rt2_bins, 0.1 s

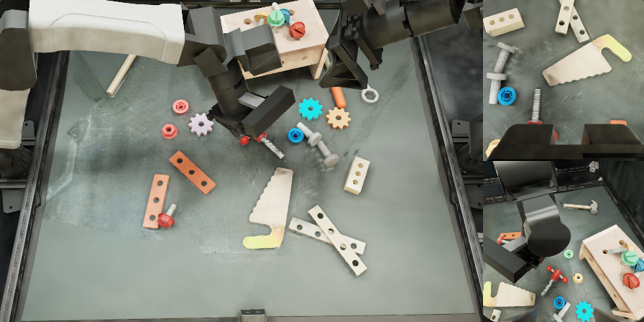R 74 -128 239, 17 73 -66, 98 -22 1, 74. L 32 19 77, -34 -33 -88, -72 70 1, 5. Camera -319 30 758, 40 -2 -92, -1 -100 2

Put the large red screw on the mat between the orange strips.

0 128 128 128 128 128 128 1 133 123 130 128 126 127 172
